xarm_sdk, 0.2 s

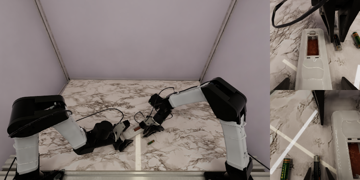R 220 -65 14, -38 57 -73, 84 54 -1, 20. L 213 38 13, 45 -74 -49, -85 -52 0, 80. Camera -159 9 644, 77 -1 -64, 0 -100 2
right.set_servo_cartesian([220.0, -64.8, 14.1, -179.3, -43.1, 122.6])
right.set_gripper_position(183)
left.set_servo_cartesian([212.9, 37.6, 12.8, -180.0, -60.6, -58.6])
left.set_gripper_position(718)

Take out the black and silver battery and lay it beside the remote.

right.set_servo_cartesian([224.5, -74.3, 51.9, -178.3, -43.9, 122.0])
right.set_gripper_position(181)
left.set_servo_cartesian([203.0, 55.1, 40.5, -181.1, -60.9, -57.7])
